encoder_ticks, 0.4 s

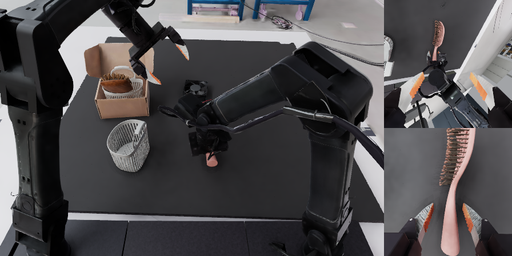R joints 49 109 59 -24 20 31, 307 -62 35, 43 -7 -90, 14 -98 14, 57. L joints -19 115 123 -82 35 -44, 364 46 283, 1 -61 -79, 31 -75 58, 90. Camera -206 0 627, 71 -2 -70, -1 -100 2
2610,3290,2719,1775,2281,2405,57,1832,3352,3448,1116,2449,1549,90

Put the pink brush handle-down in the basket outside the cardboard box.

2610,3290,2719,1772,2281,2405,58,1834,3352,3444,1117,2450,1551,90
